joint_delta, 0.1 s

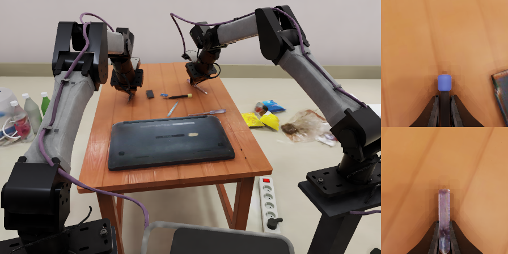R joints 15 153 130 -33 0 0, 616 -141 16, 54 15 -83, 27 -96 0, 9. L joints -19 156 136 -38 0 0, 604 95 14, 50 -18 -85, -34 -94 0, 11. Camera -354 182 465, 80 -26 -54, -30 -95 1

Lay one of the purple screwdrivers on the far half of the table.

R500500500500500500517 L500498498507501500513
